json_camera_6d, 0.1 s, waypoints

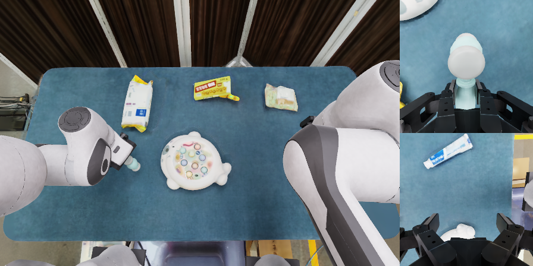R 255 61 574, 1 39 92, -5 92 -38, 85. L -282 82 813, -2 35 94, -50 81 -31, 26. Camera 856, 1 -36 -93
{"right": {"position": [0.255, 0.061, 0.574], "rotation": [0.998, 0.046, -0.033, -0.055, 0.921, -0.385], "gripper": 0.085}, "left": {"position": [-0.282, 0.082, 0.813], "rotation": [0.865, 0.477, -0.158, -0.502, 0.808, -0.309], "gripper": 0.026}}

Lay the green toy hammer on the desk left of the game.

{"right": {"position": [0.255, 0.061, 0.574], "rotation": [0.998, 0.046, -0.033, -0.055, 0.921, -0.385], "gripper": 0.085}, "left": {"position": [-0.284, 0.091, 0.832], "rotation": [0.860, 0.486, -0.156, -0.510, 0.804, -0.305], "gripper": 0.000}}
